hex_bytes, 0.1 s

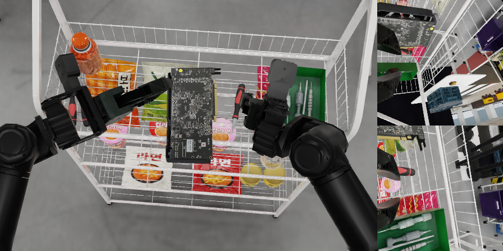R 167 1018 445, 6 79 61, 97 9 -21, 31. L -50 931 438, 76 40 51, 49 -87 -3, 30. Camera 1090, 0 94 35, 100 0 0

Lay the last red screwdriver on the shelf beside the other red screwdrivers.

7EE7AB7F48047FB7F9A988028037FE800800800A97
